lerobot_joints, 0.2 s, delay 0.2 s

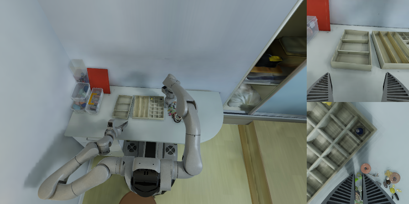R joints 36 0 -152 -55 109 -64 42, 582 -136 15, 0 0 -100, 68 -73 0, 15. L joints 155 56 -67 -168 -115 31 56, 374 258 68, 78 -4 -63, 0 -100 7, 119. Camera -165 -32 1220, 55 2 -84, 6 -100 1
{"right_j1.pos": 36.4, "right_j2.pos": 0.2, "right_j3.pos": -151.7, "right_j4.pos": -54.7, "right_j5.pos": 108.8, "right_j6.pos": -63.8, "right_j7.pos": 42.4, "right_grip.pos": 13, "left_j1.pos": 155.1, "left_j2.pos": 56.2, "left_j3.pos": -66.8, "left_j4.pos": -167.8, "left_j5.pos": -115.1, "left_j6.pos": 31.1, "left_j7.pos": 56.2, "left_grip.pos": 99}

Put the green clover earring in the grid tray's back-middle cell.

{"right_j1.pos": 37.5, "right_j2.pos": 0.4, "right_j3.pos": -151.9, "right_j4.pos": -54.6, "right_j5.pos": 107.9, "right_j6.pos": -64.3, "right_j7.pos": 44.2, "right_grip.pos": 10, "left_j1.pos": 155.1, "left_j2.pos": 56.2, "left_j3.pos": -66.8, "left_j4.pos": -167.8, "left_j5.pos": -115.1, "left_j6.pos": 31.1, "left_j7.pos": 56.2, "left_grip.pos": 99}
